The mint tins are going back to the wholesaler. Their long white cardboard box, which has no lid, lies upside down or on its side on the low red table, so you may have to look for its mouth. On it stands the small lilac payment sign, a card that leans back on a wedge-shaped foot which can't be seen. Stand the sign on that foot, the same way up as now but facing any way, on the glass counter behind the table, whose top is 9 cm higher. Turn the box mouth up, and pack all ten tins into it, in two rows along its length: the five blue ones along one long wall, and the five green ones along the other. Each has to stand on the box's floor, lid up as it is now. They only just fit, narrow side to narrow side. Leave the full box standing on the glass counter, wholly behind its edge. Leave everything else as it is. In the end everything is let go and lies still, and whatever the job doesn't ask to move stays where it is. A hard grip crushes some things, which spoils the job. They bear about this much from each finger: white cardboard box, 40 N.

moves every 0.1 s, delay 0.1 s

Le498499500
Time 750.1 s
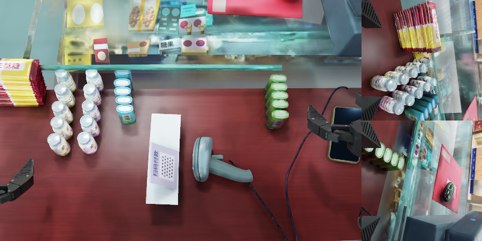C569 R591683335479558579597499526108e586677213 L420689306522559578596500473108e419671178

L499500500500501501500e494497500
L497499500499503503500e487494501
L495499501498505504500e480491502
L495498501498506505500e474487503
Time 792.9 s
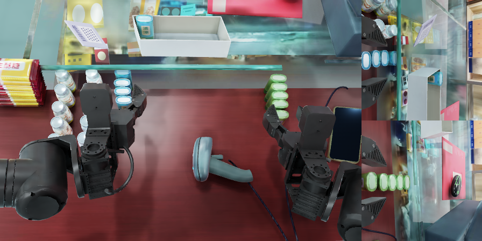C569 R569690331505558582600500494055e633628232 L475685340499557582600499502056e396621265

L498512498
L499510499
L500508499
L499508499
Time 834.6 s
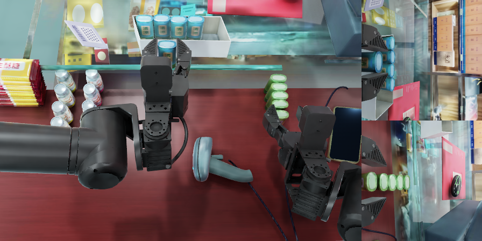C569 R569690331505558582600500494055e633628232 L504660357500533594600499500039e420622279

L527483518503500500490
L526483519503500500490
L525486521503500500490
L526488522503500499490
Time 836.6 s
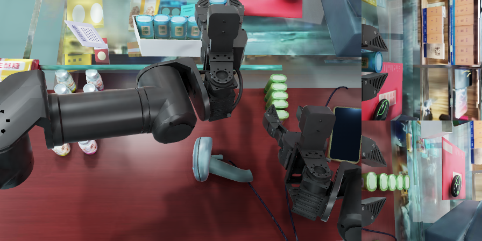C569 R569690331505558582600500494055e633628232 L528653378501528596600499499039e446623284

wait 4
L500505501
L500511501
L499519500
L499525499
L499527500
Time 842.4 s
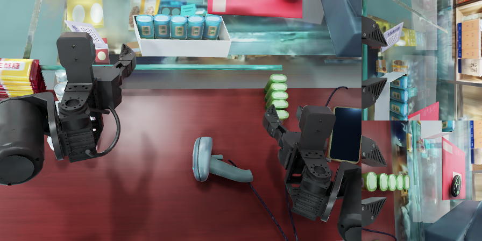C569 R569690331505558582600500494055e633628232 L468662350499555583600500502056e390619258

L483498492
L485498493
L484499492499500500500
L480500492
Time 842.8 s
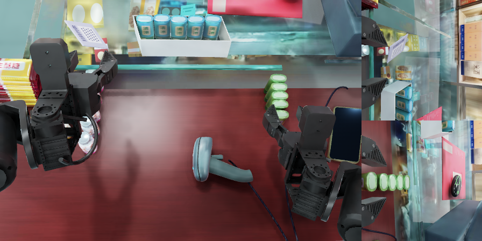C569 R569690331505558582600500494055e633628232 L460662346499557582600499502056e384617251

L490499495
L492499496
L491499496
L490500496
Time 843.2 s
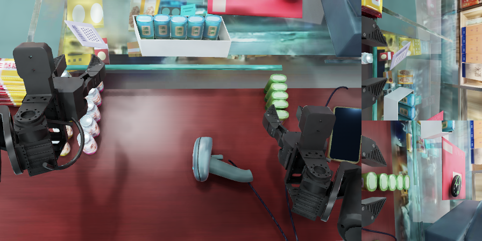C569 R569690331505558582600500494055e633628232 L456662344499557582600499502056e381616246

L493500496
L494501496
L494501497
L494501497
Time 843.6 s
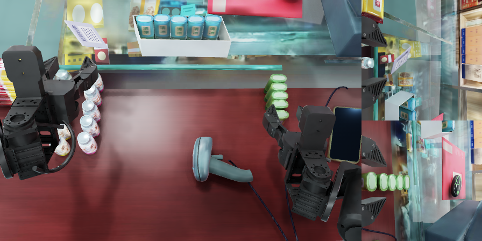C569 R569690331505558582600500494055e633628232 L453662343499557582600499502056e379616243

L494501496
L496501497
L499501498
hold
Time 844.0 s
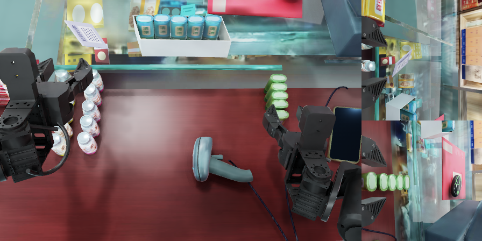C569 R569690331505558582600500494055e632628232 L451662343499557582600499502056e378616241

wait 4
R500506502
R500511504
R500513504
R500508501
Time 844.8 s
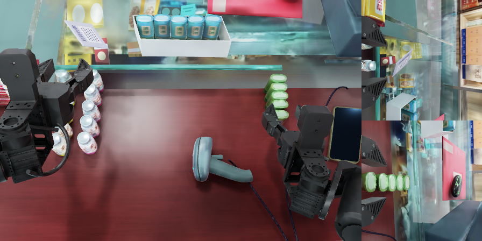C569 R569693332505557582600500494055e632630232 L451662342499557582600499502056e378616241

R500506501
R500507502501499500500
R501509502
R501510501
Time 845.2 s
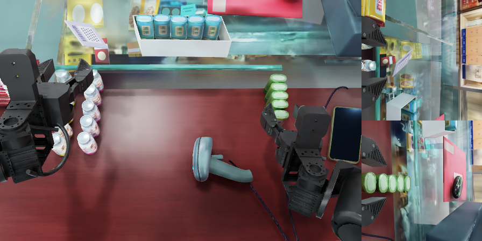C569 R569695333504556583600500495055e631631233 L451662342499557582600499502056e378616241

R500509502
R500506501
R501504499499500500474
R500502499499500500474
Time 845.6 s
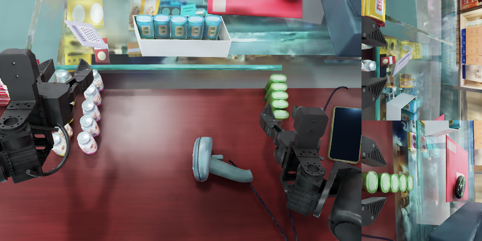C569 R569697334504557582600500495050e631632233 L451662342499557582600499502056e378616241

R500501499500500500481
R501500500500500500491
R501501500500500500491
R500501500500500500491
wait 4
R499489498
R498477497
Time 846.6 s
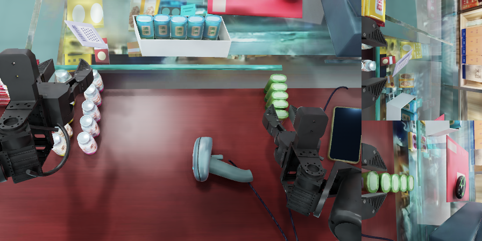C569 R569697333504558582600500495039e631631233 L451662342499557582600499502056e378616241

R494459501
R490448505
R483443512
R478444517
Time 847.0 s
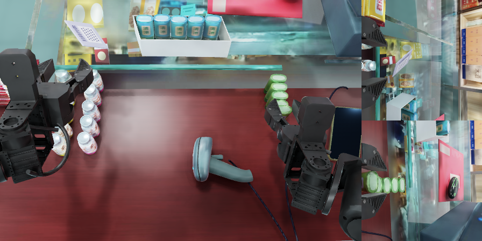C569 R566682333505559581600499494039e631628236 L451662342499557582600499502056e378616241

R474448523503498501490
R472454525503498501490
R476463526e480513529
R477470524e480512527
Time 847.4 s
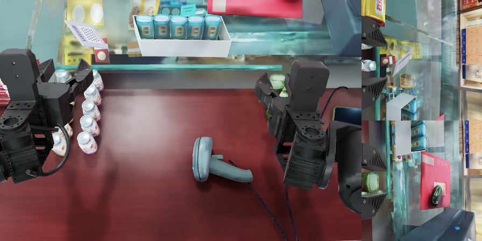C569 R556666341503558582600500496039e626629245 L451662342499557582600499502056e378616241

R479475524
R479477524501499501490
R478479525
R479481526
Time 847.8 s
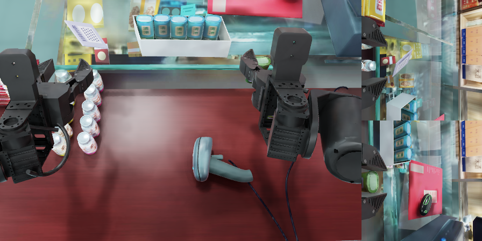C569 R548658350503558582600500497039e618632256 L451662342499557582600499502056e378616241

R478484526
R479486526501499500490
R479489527
R480490528
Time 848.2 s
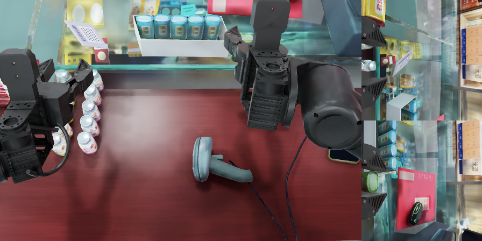C569 R540654361502557582600500497039e608633265 L451662342499557582600499502056e378616241

R482493526
R486494523
R489496519
R493496511
